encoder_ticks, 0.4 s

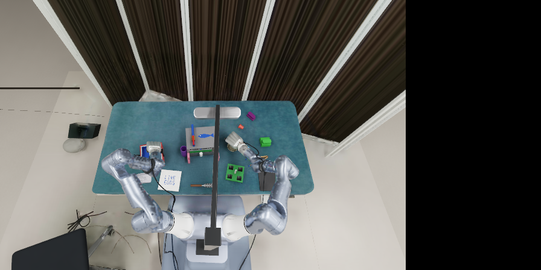R joints 60 -85 6 -69 -64 36 -38, 518 -169 58, 0 0 -100, 70 71 0, 105, tips -29 68 130, -36 160 133, -34 78 77, -48 82 64, -65 81 58. L joints -73 -56 -8 -115 -30 59 66, 394 306 128, -26 -5 -97, 95 18 -26, 104, tips -3 66 139, 8 162 145, 13 81 72, 32 79 72, 49 80 66. Camera -114 24 1347, 48 1 -88, 2 -100 0
2732,1084,2116,1268,1314,2454,1613,105,-29,68,130,-36,160,133,-34,78,77,-48,82,64,-65,81,58,1218,1415,1959,739,1706,2715,2796,104,-3,66,139,8,162,145,13,81,72,32,79,72,49,80,66

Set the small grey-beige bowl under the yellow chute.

2727,1051,2110,1308,1290,2456,1635,105,-29,68,130,-36,160,133,-34,78,77,-48,82,64,-65,81,58,1217,1415,1959,740,1706,2714,2797,104,-3,66,139,8,162,145,13,81,72,32,79,72,49,80,66
